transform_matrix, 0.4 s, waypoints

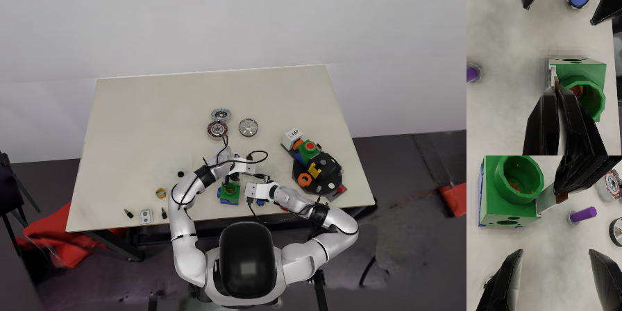R 307 -62 115, 56 57 -60, 81 -22 55, 60. L 329 1 121, -5 -25 -97, -99 17 0, 2. Camera -100 35 1049, 49 -3 -87, -5 -100 0
right matrix: -0.185 0.806 0.562 0.307 0.791 -0.216 0.572 -0.062 0.583 0.550 -0.598 0.115; gripper: 0.060
left matrix: -0.161 -0.986 -0.046 0.329 -0.953 0.168 -0.251 0.001 0.255 0.003 -0.967 0.121; gripper: 0.002

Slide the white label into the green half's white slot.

right matrix: -0.186 0.806 0.562 0.307 0.791 -0.217 0.572 -0.062 0.583 0.551 -0.597 0.115
left matrix: -0.166 -0.985 -0.036 0.329 -0.955 0.170 -0.242 0.002 0.245 -0.005 -0.970 0.114; gripper: 0.000
